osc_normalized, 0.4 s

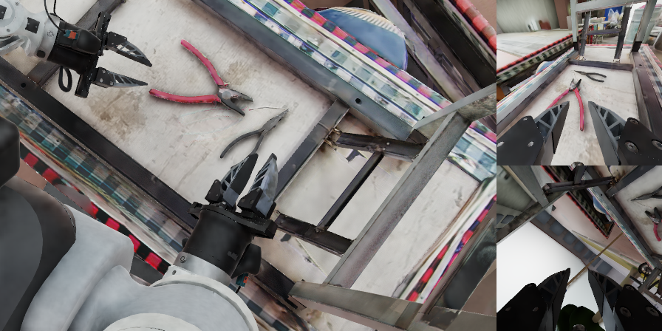R 249 -144 887, 99 1 -10, -7 76 -65, 29. L 347 134 673, 24 -83 -50, -97 -22 -11, 31. Camera 51 -234 1721, 22 11 -97, 47 -88 0

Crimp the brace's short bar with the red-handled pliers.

[0.000, 0.000, 0.000, 0.000, 0.000, 0.000, 0.24, 0.005, 0.012, 0.012, 0.000, -0.004, 0.002, 0.19]
